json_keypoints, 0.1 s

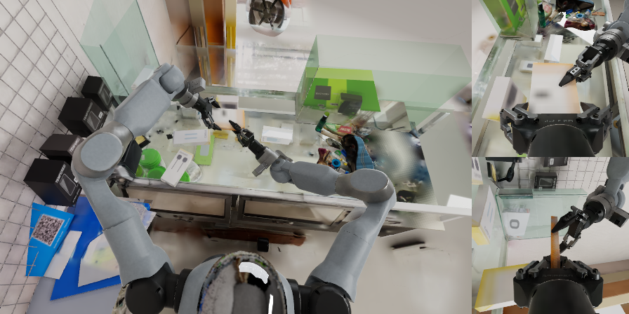R 619 83 182, 59 78 21, -8 -20 98, 16. L 633 122 185, 12 -55 -82, -99 -13 -6, 101. Camera 43 18 1038, 44 3 -90, 9 -100 1
{"right": {"points": [548.7, -11.0, 157.2, 620.7, 86.3, 164.7, 617.8, 79.1, 199.7]}, "left": {"points": [618.9, 188.1, 283.7, 573.6, 114.0, 181.2, 693.3, 129.6, 188.4]}}

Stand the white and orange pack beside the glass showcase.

{"right": {"points": [548.7, -11.0, 157.4, 620.1, 84.7, 172.6, 618.5, 80.7, 192.3]}, "left": {"points": [619.7, 184.3, 280.2, 573.9, 109.8, 177.9, 694.5, 125.6, 184.9]}}
